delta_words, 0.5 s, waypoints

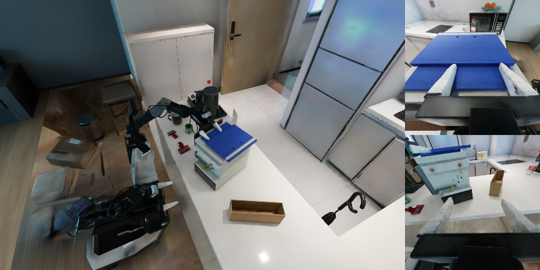R -147 860 466, 92 6 38, 37 10 -92, 101. L 68 768 785, 64 18 -75, -76 1 -65, 96. Camera 1055, 0 70 71, 100 0 0

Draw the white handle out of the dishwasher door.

L left 68 down 6 away 98 tipaway 5 ccw 1 tipleft 4 close 1
